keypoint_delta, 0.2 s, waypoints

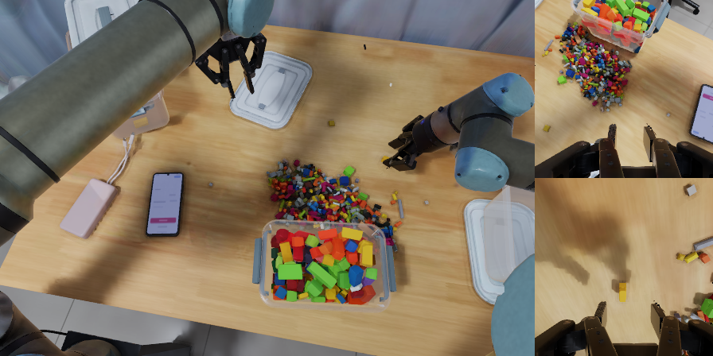R 303 750 405, -32 94 14, -41 0 -91, 53. L -56 542 442, 17 94 -30, -92 3 -40, 33. Camera 804, 0 91 41, 100 0 0

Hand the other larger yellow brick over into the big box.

R500500500498500496502500504 L565492475497491479505495483
